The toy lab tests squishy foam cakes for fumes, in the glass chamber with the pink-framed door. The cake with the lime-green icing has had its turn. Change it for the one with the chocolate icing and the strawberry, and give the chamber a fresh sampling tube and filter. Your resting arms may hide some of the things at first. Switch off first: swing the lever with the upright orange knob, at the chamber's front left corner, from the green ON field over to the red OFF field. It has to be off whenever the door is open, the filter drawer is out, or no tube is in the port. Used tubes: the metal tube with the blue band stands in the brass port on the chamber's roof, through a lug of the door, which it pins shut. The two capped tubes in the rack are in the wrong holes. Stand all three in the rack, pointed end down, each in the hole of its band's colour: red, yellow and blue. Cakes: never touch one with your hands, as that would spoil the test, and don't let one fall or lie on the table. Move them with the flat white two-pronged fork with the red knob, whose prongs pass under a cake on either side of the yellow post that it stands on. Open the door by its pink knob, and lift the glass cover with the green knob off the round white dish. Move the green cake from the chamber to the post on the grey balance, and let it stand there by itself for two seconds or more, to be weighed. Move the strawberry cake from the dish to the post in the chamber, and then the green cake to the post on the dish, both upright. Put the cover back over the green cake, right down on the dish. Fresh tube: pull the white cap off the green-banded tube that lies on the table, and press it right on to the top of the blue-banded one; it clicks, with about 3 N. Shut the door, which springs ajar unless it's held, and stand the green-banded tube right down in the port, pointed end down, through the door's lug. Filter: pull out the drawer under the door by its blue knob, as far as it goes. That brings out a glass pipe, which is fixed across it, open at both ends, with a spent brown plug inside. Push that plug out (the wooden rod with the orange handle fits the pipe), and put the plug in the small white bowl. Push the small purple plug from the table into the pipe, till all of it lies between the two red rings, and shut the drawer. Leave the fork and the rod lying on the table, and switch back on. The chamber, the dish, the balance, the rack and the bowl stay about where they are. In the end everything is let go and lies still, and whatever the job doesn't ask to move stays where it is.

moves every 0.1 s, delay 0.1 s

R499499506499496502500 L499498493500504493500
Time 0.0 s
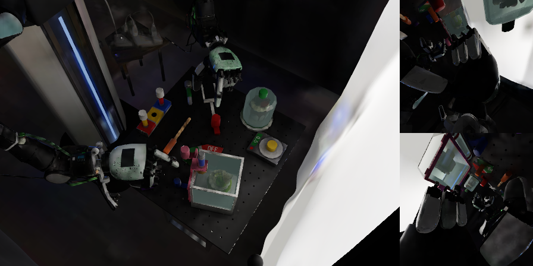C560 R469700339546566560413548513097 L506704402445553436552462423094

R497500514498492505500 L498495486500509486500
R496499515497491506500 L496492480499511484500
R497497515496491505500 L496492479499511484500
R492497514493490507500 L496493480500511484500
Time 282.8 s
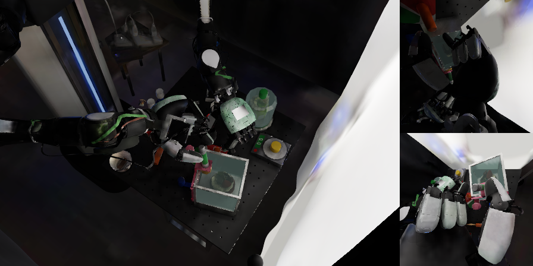C560 R501668337547577457456478413037 L512709362450571450571499429030

R500501499500500501464
R500501500500500500481
R500501500500500500491
R500501500500500500491
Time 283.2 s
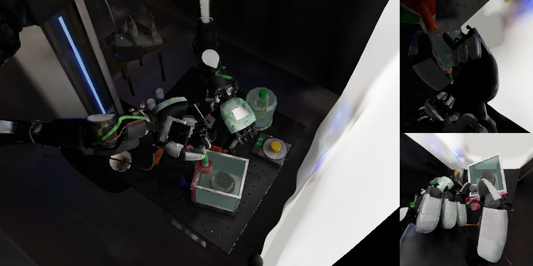C560 R501668336547577457455478413014 L512709362450571450571499429030

R500501500500500500491
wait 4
R501499497507500504491
R502498495513500507491
R503497495511500505491
R503498495511499505491
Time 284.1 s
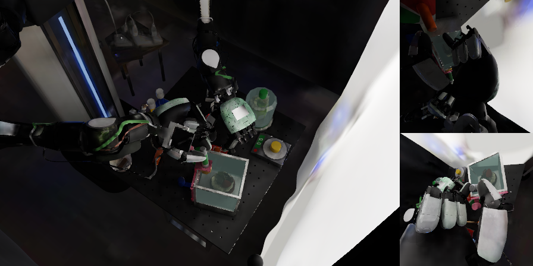C560 R501668335543583464456485412014 L512709362450571450571499429030

R503498493513500506491
R503498495512500506491
R503500496509499505491
R502502496509499504491
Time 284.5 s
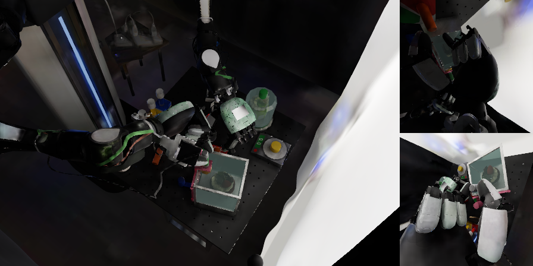C560 R502668333537590477456495410014 L512709362450571450571499429030

R501501498506500503491
hold
hold
hold
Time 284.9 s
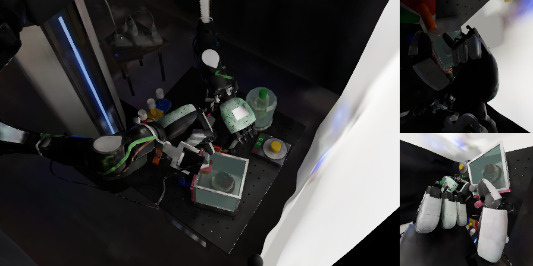C560 R503668332535592484456501410014 L512709362450571450571499429030

hold
R500500501500499500514
R499500501500499500508
R499500501500500500522
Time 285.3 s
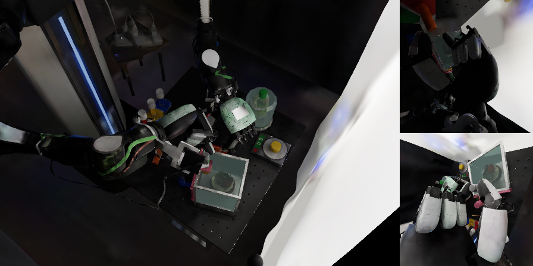C560 R503668332535592484457500410014 L512709362450571450571499429030

R500500500500500500520
R500499498500500499516
R500498498500501499511
R500499499500501500508
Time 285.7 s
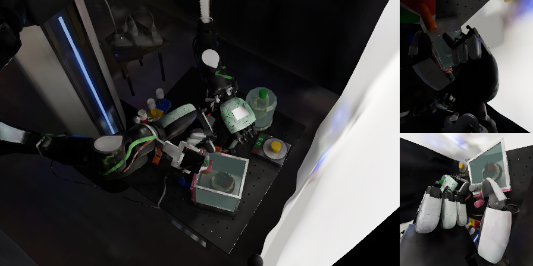C560 R502668332534592484457500410027 L512709362450571450571499429030

R500499499500500500506
R500499500500500500505
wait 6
R499487500500500500512 L500515502
R498474500500500500512 L500529504500499501500
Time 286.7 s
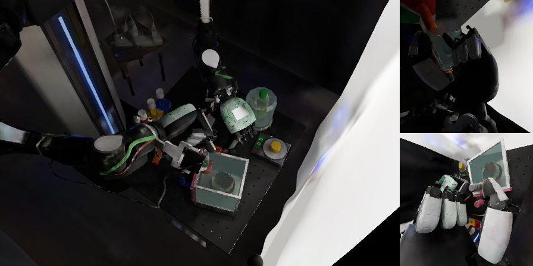C560 R502668332533593484457500410031 L513709362451571449571499430030

R486471502500499498510 L491526507502493500500
R473477503500499498507 L482514507502488500500
R472487501500500499505 L479502502500490500500
R470499493500501499505 L480500499500491500500
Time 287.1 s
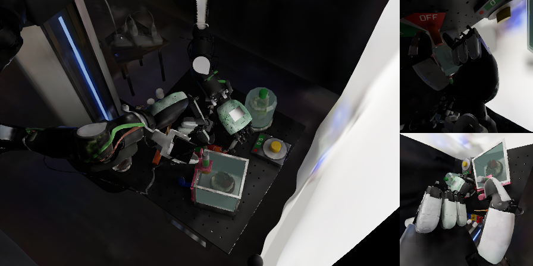C560 R497659334534593484458500409037 L511716364458571444579499439030

R466509490500500500505 L482500498500489501500
R462514488 L480501497500489501500
R470511490 L482501496500493501500
R470511490 L481501495500493501500
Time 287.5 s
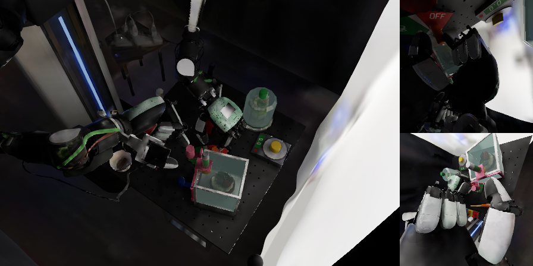C560 R485661331535592484458500409037 L508716365468572439588498452030

R467512490 L479500493499491502500
R464514490 L477500492499490502500
R470512489 L479500492499493502500
R474511491 L480500491499496502500
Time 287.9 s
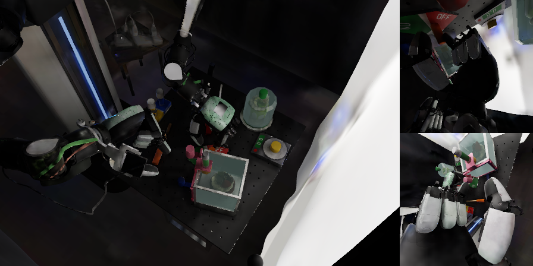C560 R474665328535592484458500409038 L504716365478572435594498466030

R477508494 L482500490499497502500
R479508495 L483500490499498502500
R483507495 L485499490498498502500
R486506495 L487499490
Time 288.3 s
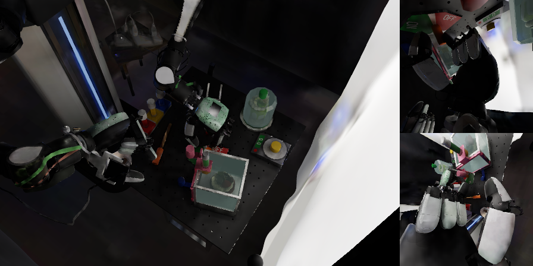C560 R467667326535592484458500409038 L501716364482572433596499473030

R488505497 L490499492499499501500
R490504498 L492498493
R491504498 L493498494499499500500
R491503498 L493498494
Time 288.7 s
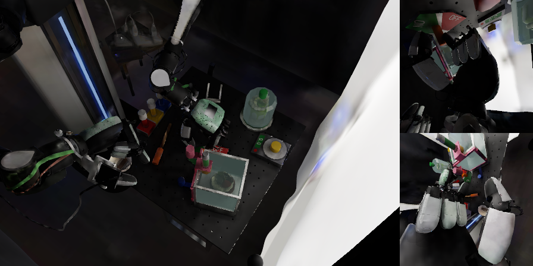C560 R463669325535592484457500410038 L499717363483572433597500476030

R491503498 L493498494498499501500
R493502499 L494498494
R496502499 L495498495
L495498495
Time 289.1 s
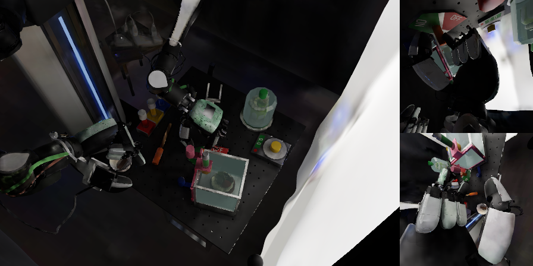C560 R461670324534592484457500410038 L498717363485572432598500478030

L496498495
L496498495
L496498496
L498498497
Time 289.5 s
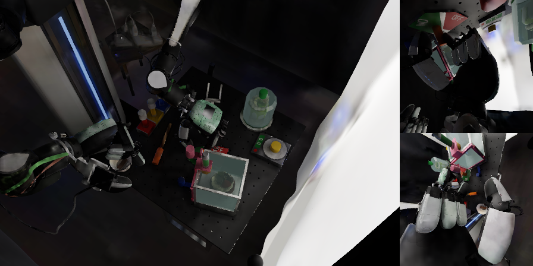C560 R461670324534593484457500410038 L497717362484572432597500478030

L499498498
hold
hold
hold
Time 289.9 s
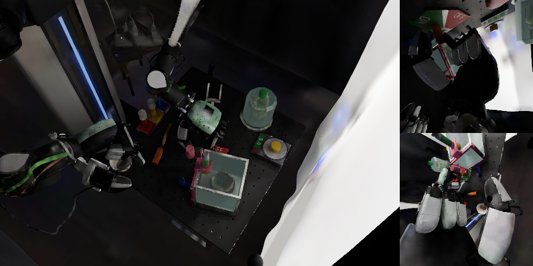C560 R460670324534593484457500410038 L496716361483571431597501477030

hold
L501501501
L501502502
L501501502
hold
L501501501
L502486504
L502470507
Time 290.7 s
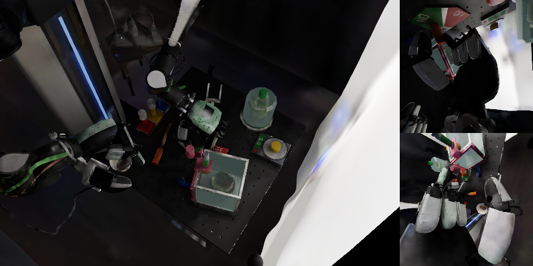C560 R460670324534593484457500410038 L496715361483571432597501477030

L502459517501503498526
L502458529502506496526
L501462538503507496519
L501465543504507497512
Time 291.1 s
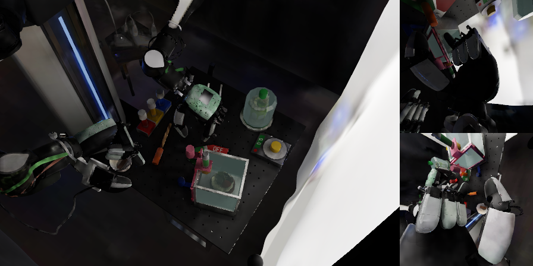C560 R460670324534593484457500410038 L495701367481574435595498469042

L501465544504507497508
L501464544503508497506
L501464544503508497505
L501464544503507497505
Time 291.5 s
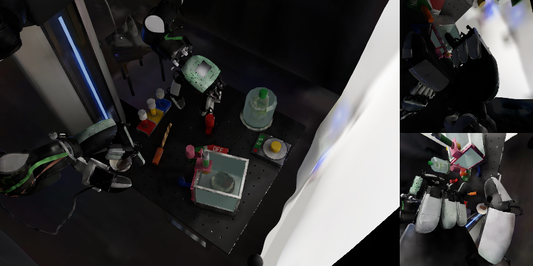C560 R460670324534593484457500410038 L493689383476579444590496456047

L503477528501503498505
L504490512499499500505
L502500504
hold
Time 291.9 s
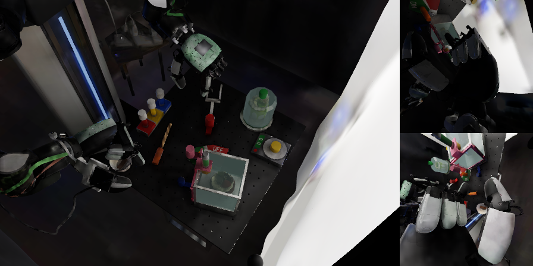C560 R460670324534593484457500410038 L494681392476581446588495452048

hold
hold
hold
hold
